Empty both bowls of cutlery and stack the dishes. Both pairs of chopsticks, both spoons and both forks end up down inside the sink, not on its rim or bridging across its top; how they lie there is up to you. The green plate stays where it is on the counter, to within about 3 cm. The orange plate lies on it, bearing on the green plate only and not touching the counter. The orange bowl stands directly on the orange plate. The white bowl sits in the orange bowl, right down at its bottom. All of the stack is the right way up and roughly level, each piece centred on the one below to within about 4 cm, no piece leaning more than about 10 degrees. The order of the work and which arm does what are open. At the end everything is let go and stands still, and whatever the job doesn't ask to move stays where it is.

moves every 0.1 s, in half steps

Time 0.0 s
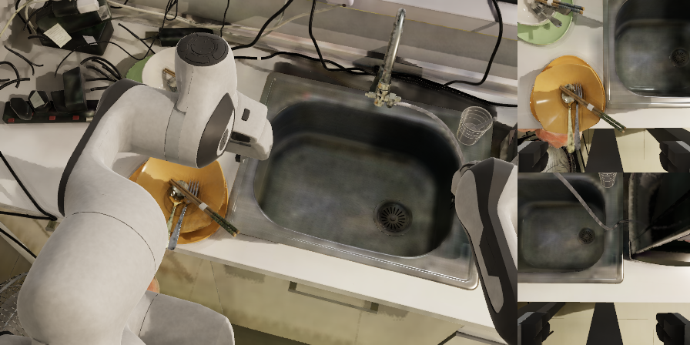C562 R600722348500600507596502473078e569650230 L480729380499600501596501473079e450647267

L500514526498486500493
L501530552496472498495
L501534556494472498500
L502546572490466499500
L507554584488462497500
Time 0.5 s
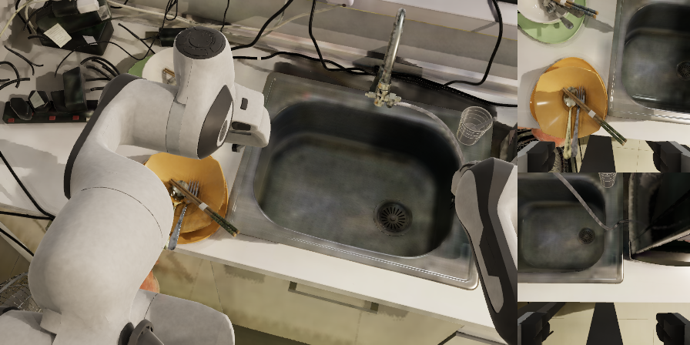C562 R600722348500600507596502473078e569650230 L479732386499600501599501487070e452645274

L508548574490466497500
L511550580488464497494
L511552583488460495494
L510542572490466495495
L509546576490464495500
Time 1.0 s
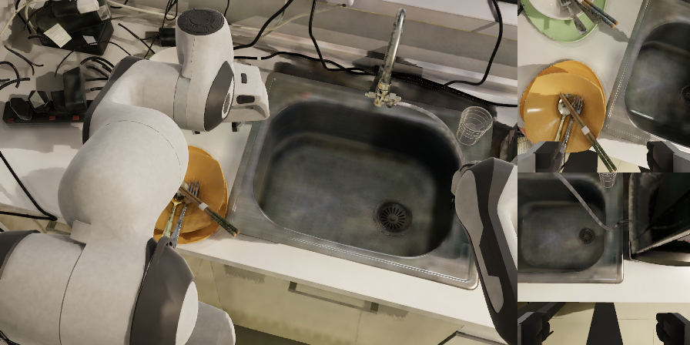C562 R600722348500600507596502473078e569650230 L479740398501600496600499508061e457641293

L509550582490460497496
L508544570492466496500
L509548576492462496494
L511552581490460495500
L510546570492466494500
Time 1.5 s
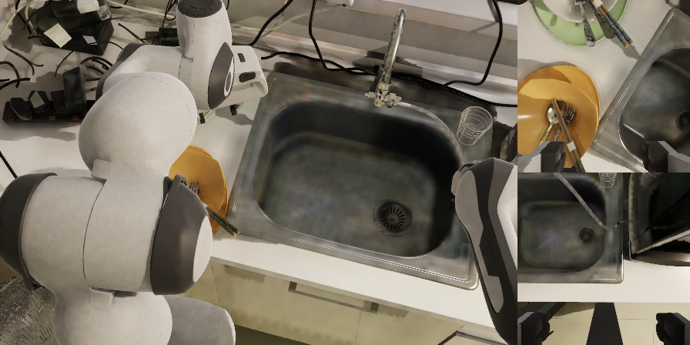C562 R600722348500600507596502473078e569650230 L479747410504600493595498530055e460641309

L509550578492464494495
L509554584492460494495
L508546572492464496500
L507550576492462496496
L507554582492460494500
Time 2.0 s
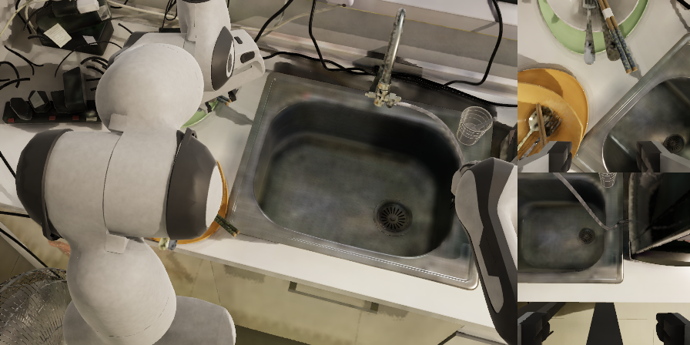C562 R600722348500600507596502473078e569650230 L480754422507599490587499550043e462644324

L506546572492466494500
L505552576492464494500
L503554576492464494500
L502552572492464496500
L502554562494472496496
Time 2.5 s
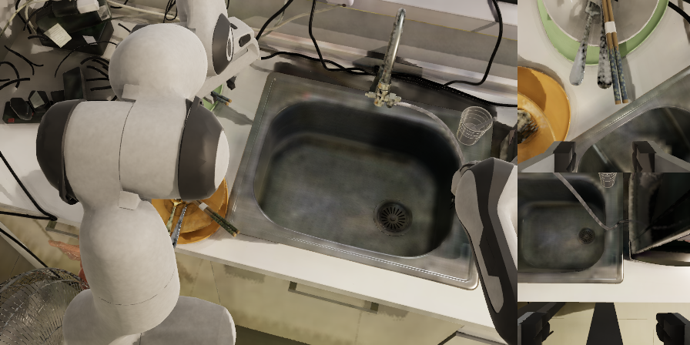C562 R600722348500600507596502473078e569650230 L480761434511599488574499567040e463649337

L503552548496478496500
L504548538496482496500
L504542530496486498500
L502534526498488498500
L501530522498488498500
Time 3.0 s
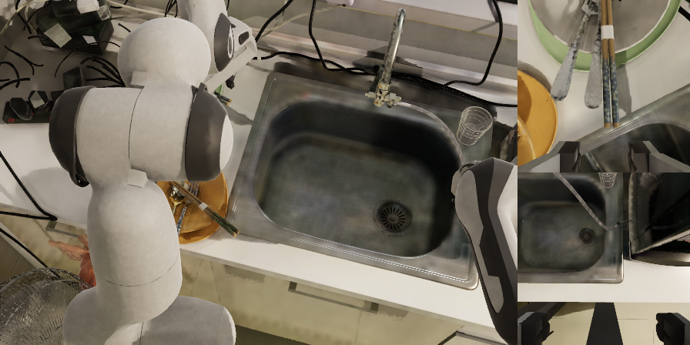C562 R600722348500600507596502473078e569650230 L480768439512598487569501572034e464653344

L501528520498490496500
L501528520498490496500
L501528520500490498500
L501524518500490498500
L503520514500492498500
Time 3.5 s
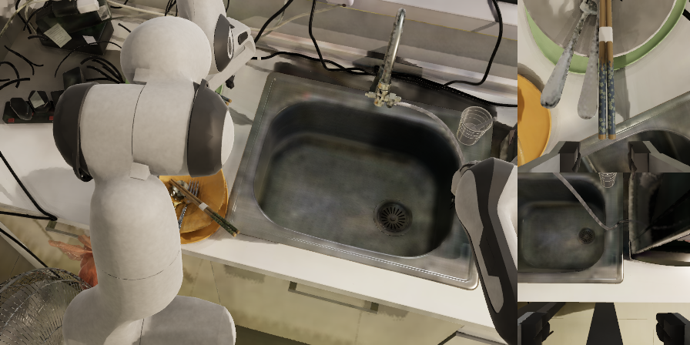C562 R600722348500600507596502473078e569650230 L480771441513598488567501574034e464655347

L503516512500494498500
L503512510
L503510510
L502510508
L502512508
L502512508
L502512508
L502512508
L502512508
L500510508
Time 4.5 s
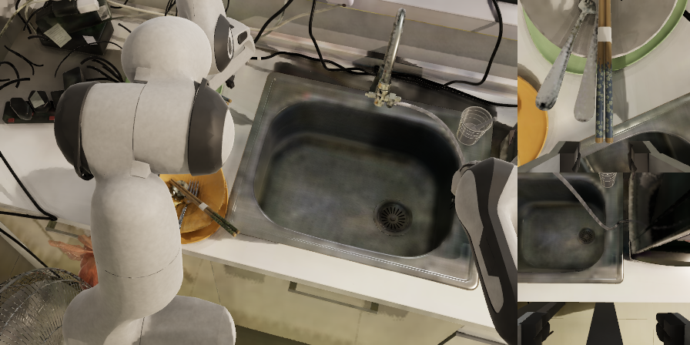C562 R600722348500600507596502473078e569650230 L480771441514598488566500575034e464656348

L500508506
L502504504
hold
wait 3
L506518496
L508536492500502500500
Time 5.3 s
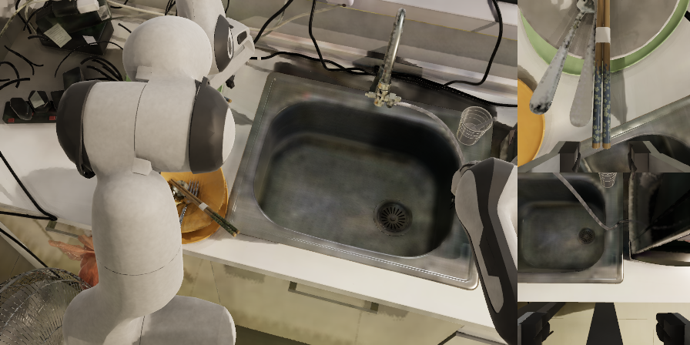C562 R600722348500600507596502473078e569650230 L481773442514598488565500576034e464657349

L507546490
L507550486
L505540486
L503530486
L503518486
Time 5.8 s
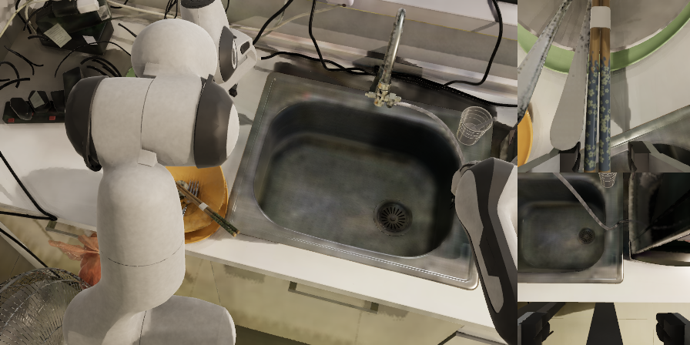C562 R600722348500600507596502473078e569650230 L482781442514598487565501576034e465660353

L501510488
L501504488
L501502488
L501502488500504498495
L501502486500504498495
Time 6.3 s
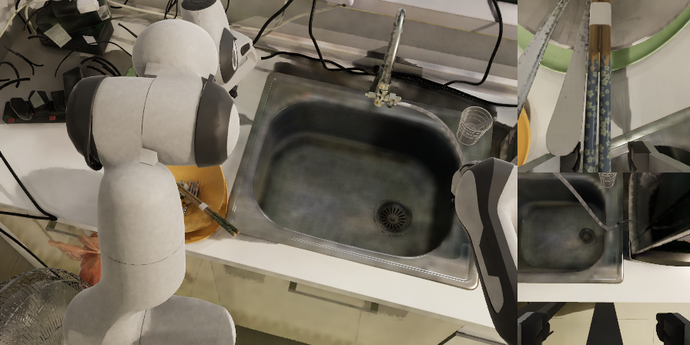C562 R600722348500600507596502473078e569650230 L482781442514598487564501576030e466660353

L501502488500504498495
L501500488500504500491
L501500490500504500495
L501500490500504500491
L499500490500504500492
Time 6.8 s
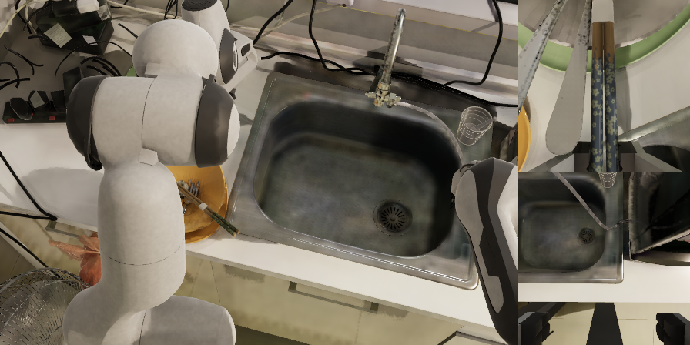C562 R600722348500600507596502473078e569650230 L482782441514598487565501576018e466660353

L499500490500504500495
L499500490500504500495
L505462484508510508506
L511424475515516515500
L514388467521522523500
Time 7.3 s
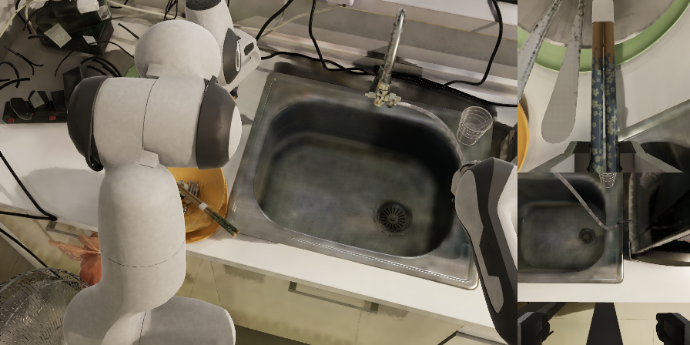C562 R600722348500600507596502473078e569650230 L484779442512599490568499574018e466658351

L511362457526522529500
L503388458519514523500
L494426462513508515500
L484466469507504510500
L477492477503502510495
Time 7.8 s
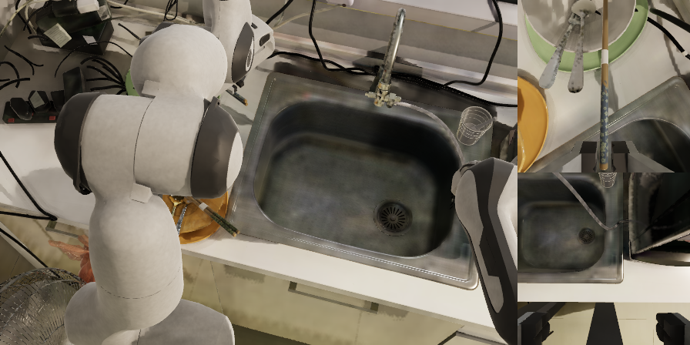C562 R600722348500600507596502473078e569650230 L487763438504600499573498568007e467650339

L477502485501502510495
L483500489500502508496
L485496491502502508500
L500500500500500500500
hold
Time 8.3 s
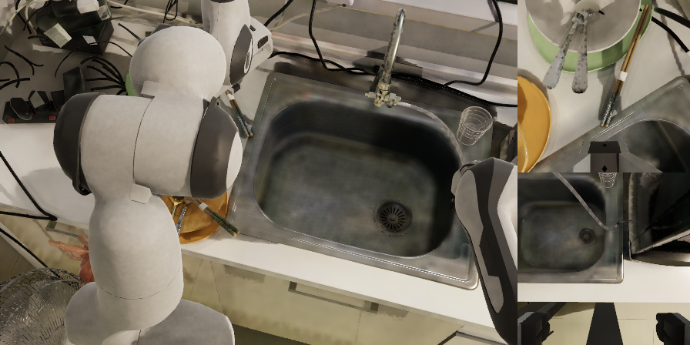C562 R600722348500600507596502473078e569650230 L487763438503600499573498569000e467650339

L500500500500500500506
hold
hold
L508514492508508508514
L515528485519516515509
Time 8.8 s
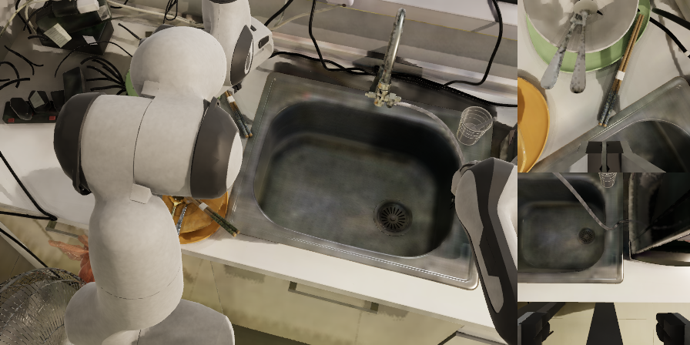C562 R600722348500600507596502473078e569650230 L487764438503600501574497567007e467650339

L521544475526524525513
L524550467528528528506
L524552465530528528514
L520552467530528528511
L512558473530528528514
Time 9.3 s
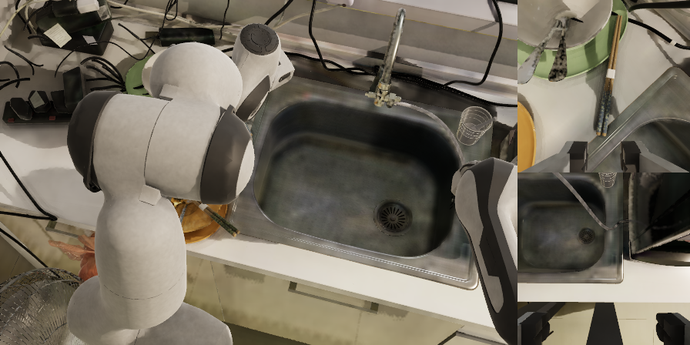C562 R600722348500600507596502473078e569650230 L493773434488597521585499553025e471651339

L511568479530528528510
L502572496523522521510
L496570506515514515505
L489562517509510510500
L487542523506506508500
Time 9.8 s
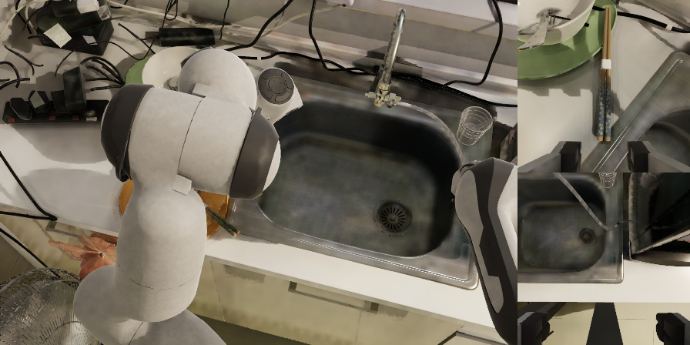C562 R600722348500600507596502473078e569650230 L494785431482593533590502544033e479656343

L488532529506504508500
L490524529504504506500
L492520527504504506500
L491520523504504504500
L491520523504502504500
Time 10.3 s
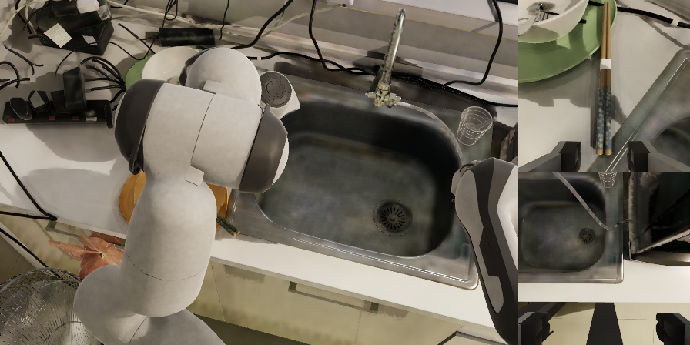C562 R600722348500600507596502473078e569650230 L493790434481592534590502543033e482659347

L489520521504502504500
L489520521504502504500
L491518521504502504500
L493514518504502504500
L495508516504502504500
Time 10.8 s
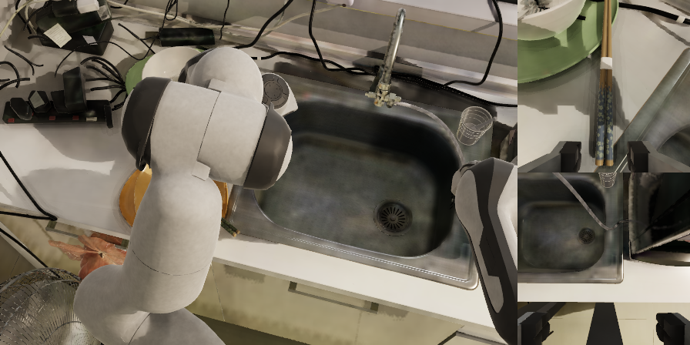C562 R600722348500600507596502473078e569650230 L492793435481592534590502543033e483661349

L495504514502502504500
L495502512502502504500
L495500510502502504500
L495502510
L495502510
L495502510
L495502510
L495502510
L492502508
L492502506
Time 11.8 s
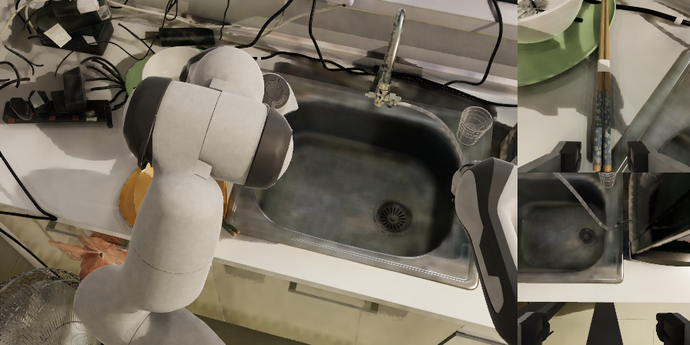C562 R600722348500600507596502473078e569650230 L492793436481592535590502543033e483662350

L494502504
L496500502
L496498502
L496498502
L496498500
L496498500
L496500500
L496500500
L496500500
L496498500
L496498500
L490516509
L487532515
L485542517500502502500
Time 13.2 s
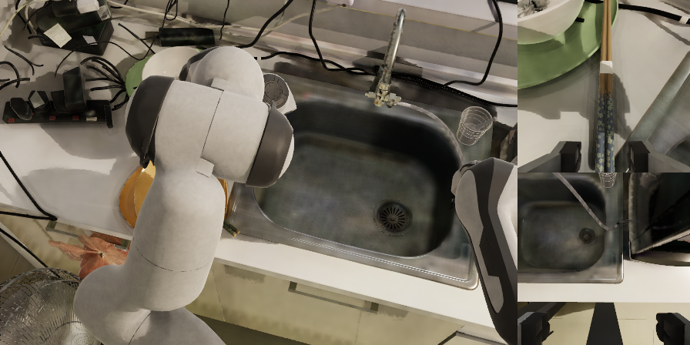C562 R600722348500600507596502473078e569650230 L491795437480592535590504543033e484664351

L489544519
L493538516
L497530516
L499518512
L499510510
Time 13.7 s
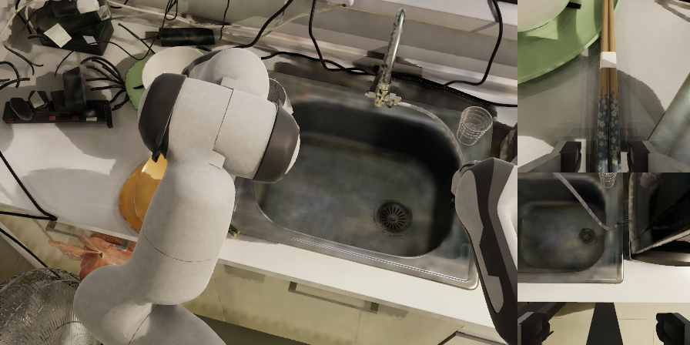C562 R600722348500600507596502473078e569650230 L489801439479592534591505542033e486669356

L498502508
L498500506
L500498504502500498495
L500498502502500498495
L500498502502500498495
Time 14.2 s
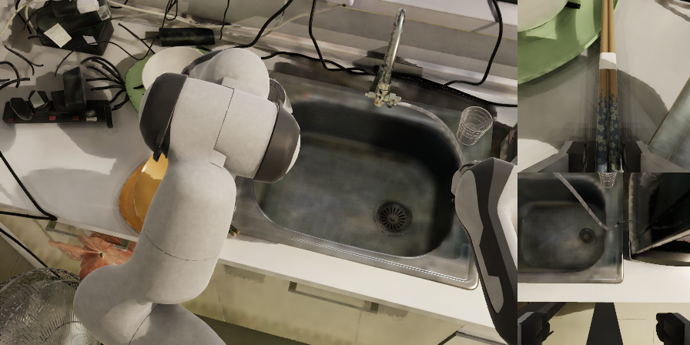C562 R600722348500600507596502473078e569650230 L489802440479591535591505542024e486669356

L500498502502500498491
L500498502502500498495
L500498502502502498491
L500500500502502498492
L502500500500500500495
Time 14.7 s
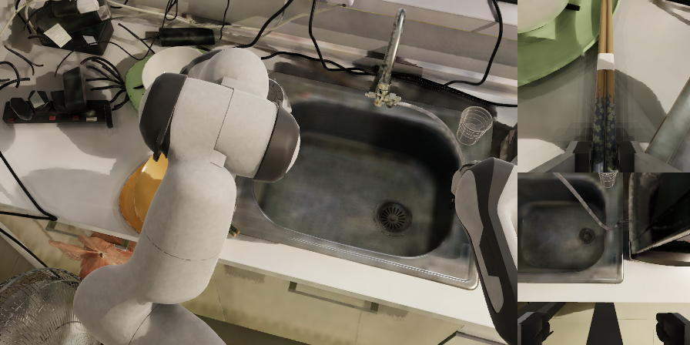C562 R600722348500600507596502473078e569650230 L489802440480591535591503542017e486669356

L502500498500500500495
L517474489500500498506
L531450478500502496500
L544424467498502494500
L550404457498502494500
